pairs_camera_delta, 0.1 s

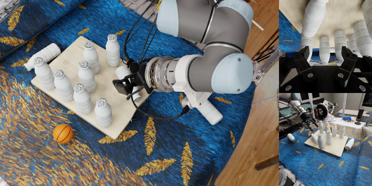R -50 -56 751, -61 -6 79, -64 64 -44, 76. Camera 765, 6 -50 -87

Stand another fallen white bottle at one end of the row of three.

position x=+22 y=+12 z=+12 rotation rx=-1.0 ry=+9.3 rz=+13.0 grip=+1
